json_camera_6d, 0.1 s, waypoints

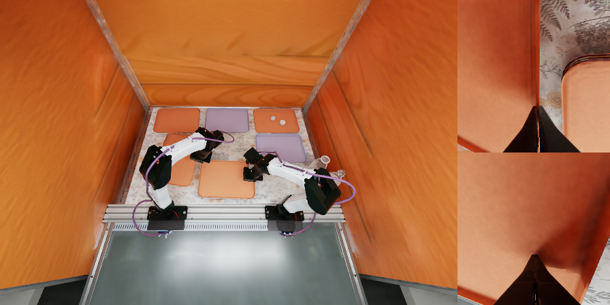R 100 149 948, -31 46 83, 95 14 28, 0. L -170 41 935, -38 37 85, 91 31 27, 2. Camera 944, 2 -50 -86
{"right": {"position": [0.100, 0.149, 0.948], "rotation": [-0.009, -0.879, 0.477, 0.950, 0.142, 0.279], "gripper": 0.000}, "left": {"position": [-0.170, 0.041, 0.935], "rotation": [0.161, -0.877, 0.452, 0.911, 0.309, 0.275], "gripper": 0.002}}

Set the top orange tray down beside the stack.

{"right": {"position": [0.101, 0.148, 0.956], "rotation": [0.011, -0.880, 0.474, 0.955, 0.150, 0.256], "gripper": 0.000}, "left": {"position": [-0.207, 0.014, 0.955], "rotation": [-0.330, -0.817, 0.473, 0.870, -0.068, 0.488], "gripper": 0.000}}
